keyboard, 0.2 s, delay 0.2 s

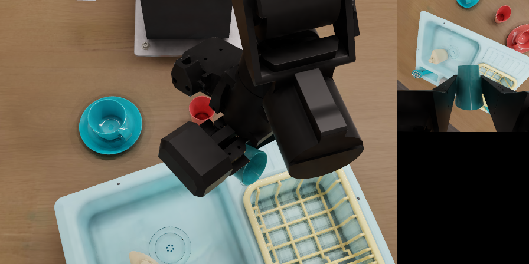R 38 542 179, -17 97 -19, 73 25 63, 31. Camera 787, 0 93 36, 100 0 0

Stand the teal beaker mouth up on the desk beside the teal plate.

> a1 x31
